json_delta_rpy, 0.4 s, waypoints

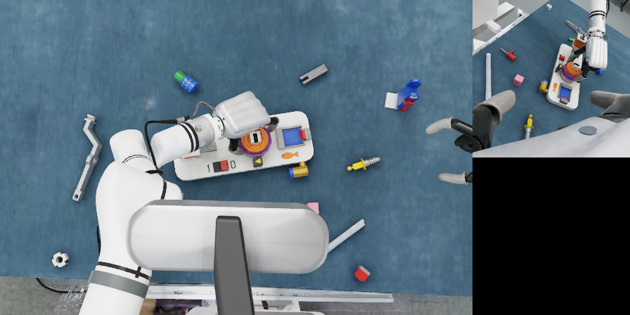R 337 -305 290, -15 86 -49, 85 36 38, 77, tips -4 77 141, -13 143 153, -14 79 81, -30 80 71, -46 83 61. L 402 4 66, -39 -32 -86, 62 -78 1, 70, tips 3 76 138, 18 140 150, 18 80 82, 34 81 71, 54 79 71. Camera 199 41 1120, 15 0 -99, 1 -100 0

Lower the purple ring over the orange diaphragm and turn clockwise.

{"right": {"position": {"x": 0.0, "y": 0.1, "z": -0.1}, "rotation": {"roll": 0.0, "pitch": 0.1, "yaw": 0.0}, "grip": 0.83, "thumb": {"thumb_x": 0.1, "thumb_y": 0.7, "thumb_z": -0.5}, "index": {"index_x": -0.1, "index_y": -0.4, "index_z": 0.0}, "little": {"little_x": -0.1, "little_y": 0.0, "little_z": 0.1}}, "left": {"position": {"x": -0.5, "y": -0.1, "z": -0.1}, "rotation": {"roll": 0.2, "pitch": -0.2, "yaw": -0.4}, "grip": 0.76, "thumb": {"thumb_x": 0.5, "thumb_y": -0.3, "thumb_z": 0.2}, "index": {"index_x": 0.1, "index_y": -0.4, "index_z": 0.0}}}
